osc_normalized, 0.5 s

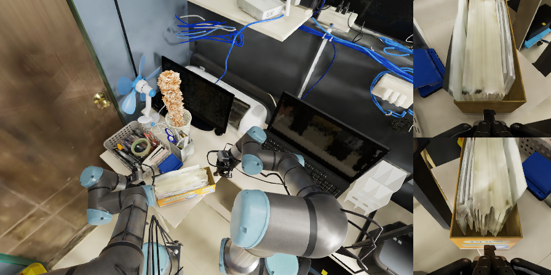R 385 -14 84, -15 48 -87, 95 30 0, 0. L 287 290 83, 15 -48 -86, -95 -30 0, 0. Camera -97 48 1086, 57 -1 -82, 1 -100 2

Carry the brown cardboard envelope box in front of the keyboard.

[-0.002, 0.014, -0.025, 0.000, 0.000, 0.000, 1.00, 0.008, -0.014, -0.028, 0.000, 0.000, 0.000, 1.00]
